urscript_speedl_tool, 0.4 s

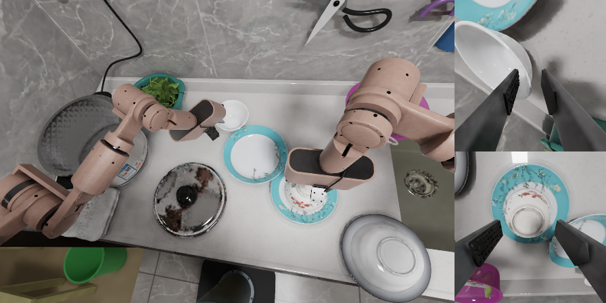R 138 580 153, 1 100 6, -98 0 18, 76. L -124 631 391, 22 86 46, -84 41 -36, 31. Camera 684, -13 91 41, 99 14 0

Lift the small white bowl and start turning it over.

speedl(in_tool([0.000, 0.000, 0.000, 0.00, 0.00, 0.00]), a=5) # right
rq_move(17) # right
speedl(in_tool([-0.006, -0.001, 0.000, 0.01, -0.01, 0.00]), a=5) # left
rq_move(255) # left
